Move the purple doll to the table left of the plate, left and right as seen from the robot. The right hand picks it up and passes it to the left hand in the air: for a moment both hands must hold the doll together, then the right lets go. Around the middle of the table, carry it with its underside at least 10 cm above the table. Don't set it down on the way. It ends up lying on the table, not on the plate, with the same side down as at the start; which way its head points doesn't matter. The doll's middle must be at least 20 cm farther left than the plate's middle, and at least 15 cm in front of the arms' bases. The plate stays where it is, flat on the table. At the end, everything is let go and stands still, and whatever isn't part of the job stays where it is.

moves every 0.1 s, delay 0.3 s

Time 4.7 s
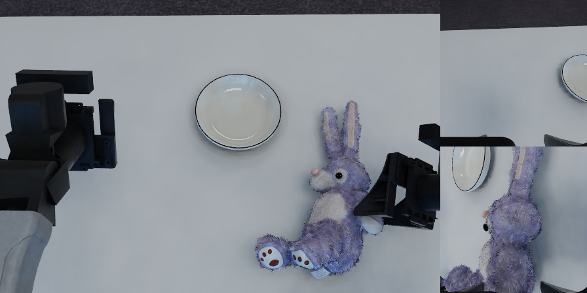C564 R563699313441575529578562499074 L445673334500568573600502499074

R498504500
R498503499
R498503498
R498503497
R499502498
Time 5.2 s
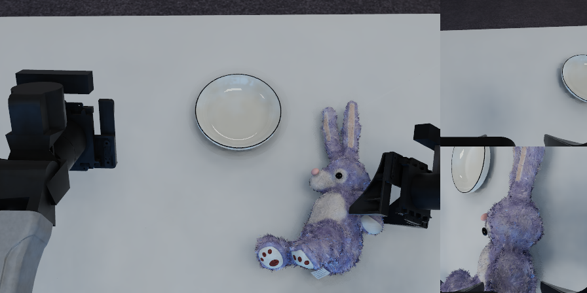C564 R562701314441575530578562499074 L445673335500568573600502499074

R499502497
R500502497
R500502497
R500502497
R500502497
R500502497
R500502498
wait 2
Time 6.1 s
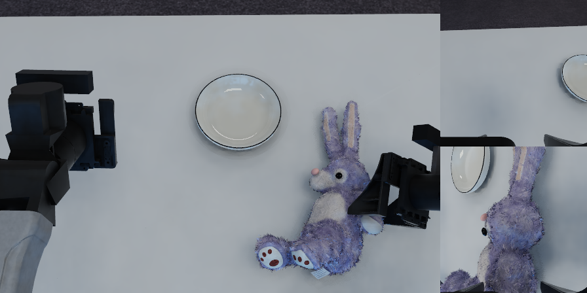C564 R561701314441575530578562499074 L445673335500568573600502499074

hold
hold
R499500499500500500460
R499500500500500500460
R500500500500500500460
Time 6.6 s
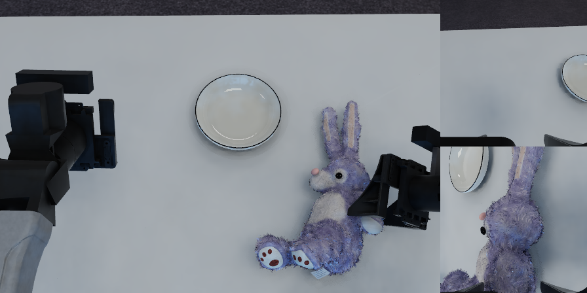C564 R561701313442576530579561499074 L445673335500568573600502499074

R503504500499500498460
R504504500499500498460
R504504500499500498460
R504504500499500498460
R504493501499501498490 L504494493500498496500
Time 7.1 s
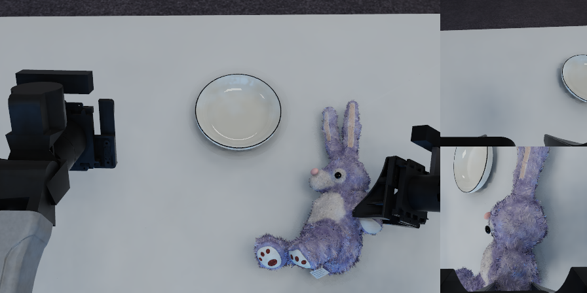C564 R560700313441574531578563499041 L445673335500568573600502499074

R504481503499502498490 L509488486500497492500
R504462505499505498490 L515478475501494486500
R502445508500506500490 L520470466501492481500
R498438507500507502490 L524470463500493479500
R494440504499507504490 L526476464498493478500
R492451498497506504490 L523487469495495481500
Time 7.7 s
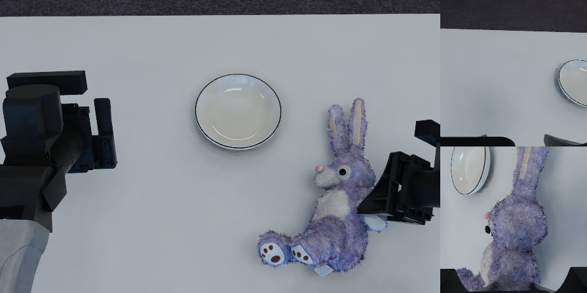C564 R562696315444577531580560497040 L447669332501566575600495503074

R485455499496507505490 L523493472494495481500
R480455501496507505490 L524493474494494481500
R480458503497507505490 L523492477495495482500
R474462507498509505490 L524489479496495482500
R468469510497511505490 L524488481497494481500
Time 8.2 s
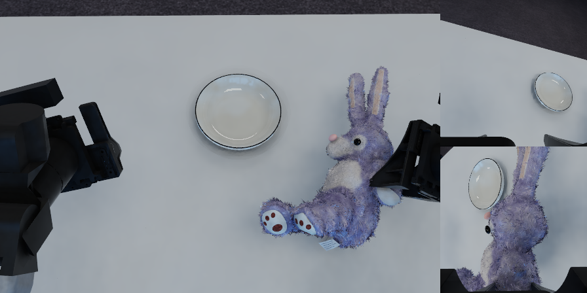C564 R562677319448577537581558492040 L454657323508561579595472511074

R467474510497510504490 L522491483496494483500
R465477515500511504490 L522491485496493483500
R464479520503512503490 L522491487496492482500
R466482520504512503490 L520493489497493484500
R463483521504512503490 L519493491497492484500
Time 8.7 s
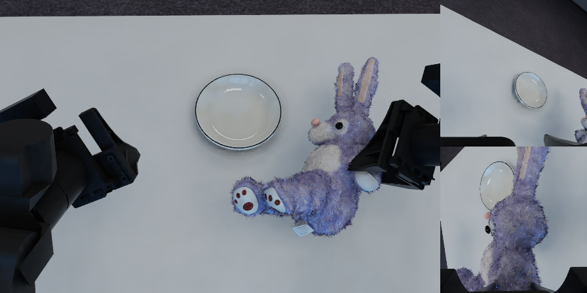C564 R550668321450578537579559483040 L463652317517558580587453516074

R463484523505513504490 L520493493498491483500
R465485522505512504490 L519494496498491484500
R466486523505511504490 L518495500498490485500
R470487523504511504490 L516498503498490486500
R472489523504510504490 L514500504498491488500
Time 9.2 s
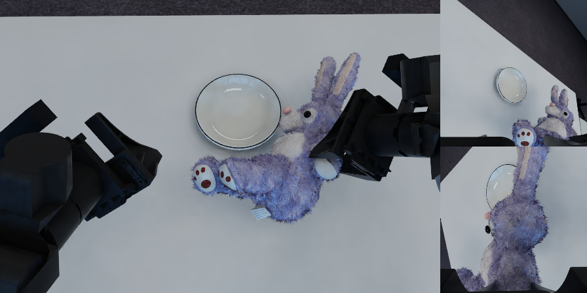C564 R536666325455579541578557475040 L473647313524554581574437521074

R475489523504509504490 L511502504498492490500
R481487520504507504490 L507503504498493492500
R484485519505506504490 L506503504499494494500
R485484517505504504490 L505504503499495495500
R485485516505503504490 L506504502499496495500
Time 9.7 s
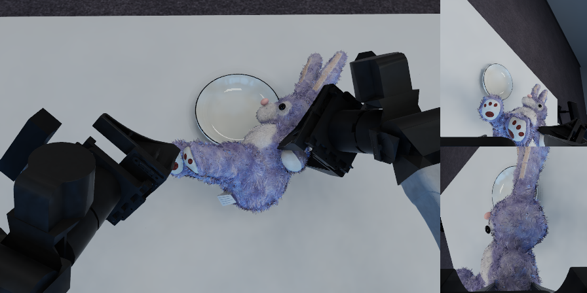C564 R525667328460580545576557467040 L480644313526550582562426526074

R484486515505503504490 L505504502499497496500
R485487514505502504490 L505504502499497496500
R485486514504502504490 L505505502499497497500
R485486514504502504490 L505505502499497497500
R487485513505502504490 L503506502498498498500
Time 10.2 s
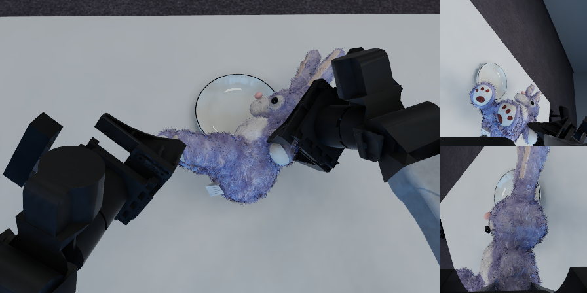C564 R522667331462580547574557464040 L482643314526548584556422528074

R490487510504501504490 L501506502
R493487510504500504490 L500507501
R493487510504500505490 L500507501
R493486510504500505490 L500508501
R493486510504500505490 L500508501
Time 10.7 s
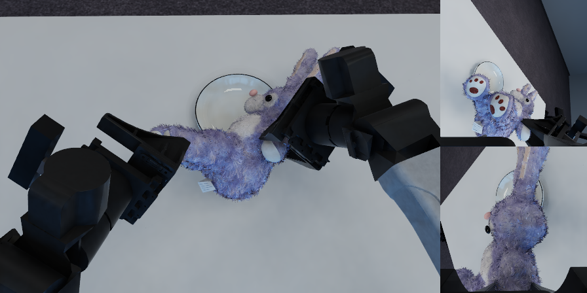C564 R519667332464580548574556462040 L483642314527547584552420528074

R493487509505500504490 L500507501
R493487509505499504490 L500508501
R493487509505499504490 L500508501
R493487509504499505490 L500508501
R493487509504499504490 L500508501
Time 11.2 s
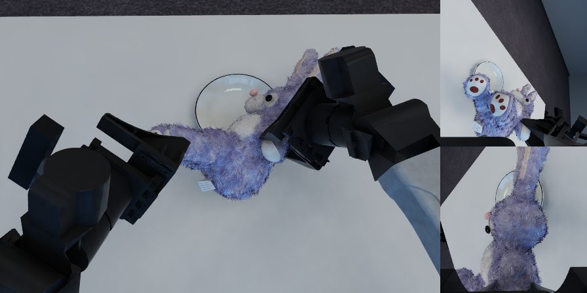C564 R519667332464580548573556462040 L483642314527547584552419528074

R493487508504499504490 L500508501
R493487509504499504490 L500507501
R493487509504499504490 L500505500
R493487509504499504490 L500502500
R493487509504499504490
R493487508504499504490
R494488507504499504490
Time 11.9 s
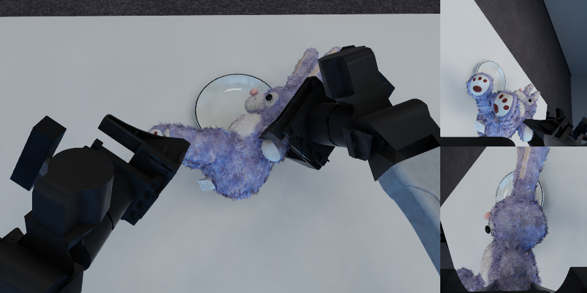C564 R519667332464580549573556462040 L483644314526548584552420530074

R495492504503499504490
R496494502502499503490
R496495502501499503490
R496495501501499503490
R496495501501499503490
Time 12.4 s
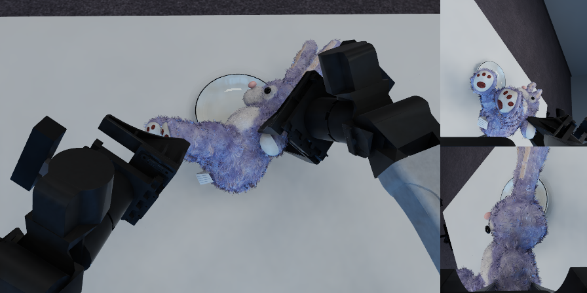C564 R518665334463578551573558464040 L483644314526548584552420530074

R496495501501499503490
R496495501501499503490
R496495501501499503490 L503509510501501499500
R497496501 L507516519503501497500
R498496501 L510520526503502497500
R499497500 L511513527504503497500
R499498500 L512502525505503496500
L512497522506503496500
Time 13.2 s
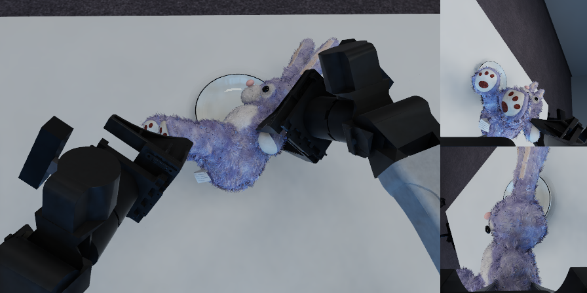C564 R517664334462577551572560464040 L484647316526548584552420530074

L509497515505503497500
L507498513504503498500
L505499511503503499500
L505500511502502500500
L505502510
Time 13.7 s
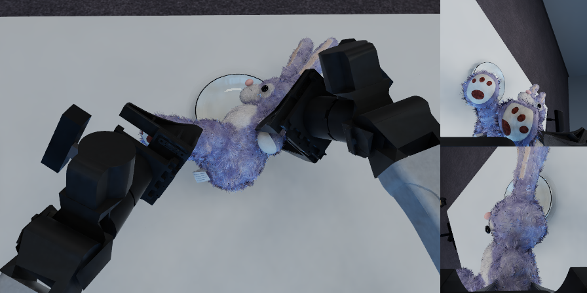C564 R517664334461577551572560464040 L487654325527546584550418529074

L505503510
L504503509
L503502508
L502501505
L501500503
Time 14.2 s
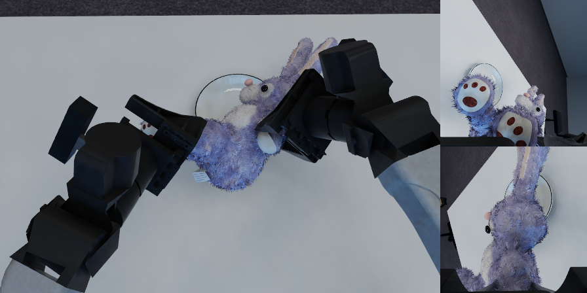C564 R517664334461577551571560465040 L489654328527545585550418528074

L501500502501502500460
L501501502501502500460
L501501502501502500460
L502499501501502499460
L502499501501502499460
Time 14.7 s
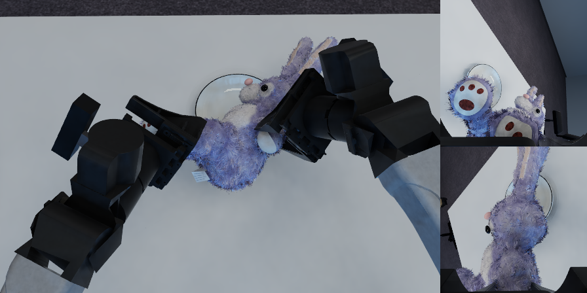C564 R517663334461576552571561465040 L489655330527545585550418528053

L502499501501502499460
L502499501
L502499501
L502499500
L502498500
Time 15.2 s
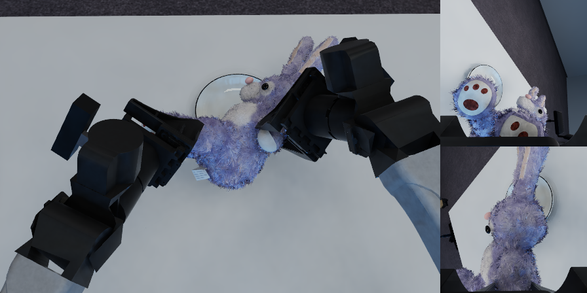C564 R517663335461576552571561464040 L489655330527545585550418527045

R500501498 L502498500
R500501498 L502498500
L501498500
L502498500
L502498500
L502498500
L502498500
R500501498 L502498500
L501498500
L501498500
L502498500
L502498500
L502498500
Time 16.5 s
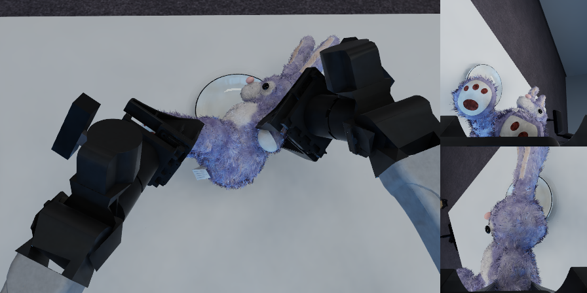C564 R517663335461576552571561464040 L489656330528545585550418527045

L501498500
L501498500
L501498500
L502498500
L502498500
L501498500
L501498500
L501498500
R500501499499499500535 L501498500
R499501499499499500535 L500498500
R499501499499500500533 L501498500
R503502502500502498513 L500497501
R505503504500504497500 L499496501
R505504505500505497500 L498495501
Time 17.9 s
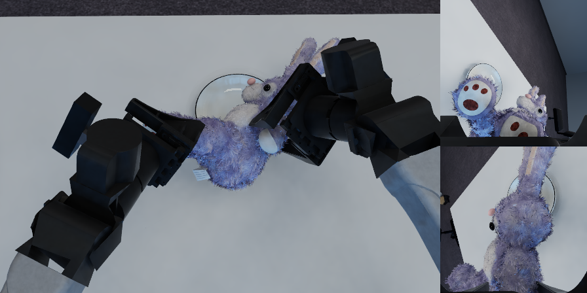C564 R516663334458575550571562467068 L489656330529545584551418526045

R505505505500505497500 L498495501
R505505506499505497500 L498495501
R511494498499505497500 L498495501
R518483490499505496500 L498495501
R518484491499505496500 L498495501
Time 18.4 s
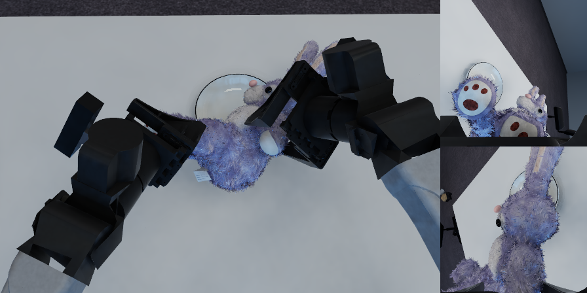C564 R516662333456575550571563468074 L490656330530545584551418526045

R523478486502505497500 L489495501501497499490
R530479483503506496500 L480495502501496499490
R535481480503507496500 L475495501501495499490
R538484480506506495500 L466495498501494500490
R539489480509506495500 L462496495501495500490
